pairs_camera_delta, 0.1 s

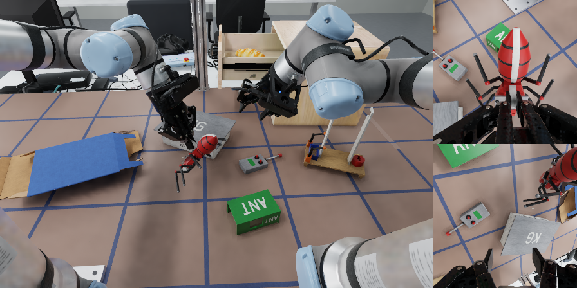R 98 -87 708, -35 41 84, -92 -34 -22, 62. L -68 -1 680, 41 83 39, -52 56 -65, 11. Camera 644, -1 -76 -65

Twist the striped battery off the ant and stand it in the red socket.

R: position x=-45 y=+18 z=-51 rotation rx=+13.3 ry=-15.0 rz=-15.7 grip=+1 | L: grip=-11
